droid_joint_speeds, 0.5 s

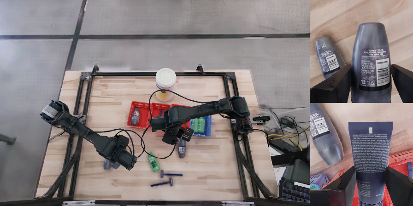R joints 7 118 98 -72 0 -59, -39 -75 103, 1 -1 -100, 42 91 0, 31. L joints -30 102 75 -63 0 -94, -164 189 91, 0 0 -100, -43 -90 0, 44. Camera -302 3 1050, 41 1 -91, 0 -100 -1

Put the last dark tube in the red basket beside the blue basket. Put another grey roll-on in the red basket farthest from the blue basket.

[-0.13, -0.09, -0.12, 0.04, 0.01, -0.25, 0.76, 0.00, 0.00, 0.00, 0.00, 0.00, 0.00, 0.64]
